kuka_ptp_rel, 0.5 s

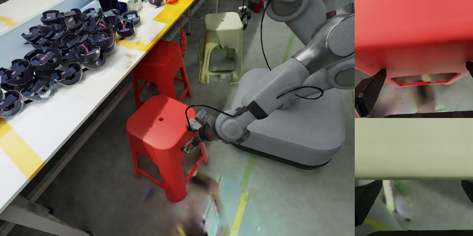R joints -86 28 4 68 40 -8 -21, 206 -518 372, 26 12 -96, 43 -90 0, 100. L joints 93 -66 -62 -64 0 0 45, 180 541 386, 54 -9 -84, -17 -99 0, 100. Camera -21 954 1132, 32 -54 -78, -90 -42 -7

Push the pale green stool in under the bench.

R: PTP_REL {A1 4.18, A2 4.89, A3 1.04, A4 4.32, A5 1.77, A6 -7.37, A7 6.52}
L: PTP_REL {A1 -5.94, A2 -1.35, A3 2.96, A4 -2.42, A5 1.65, A6 7.67, A7 -3.27}
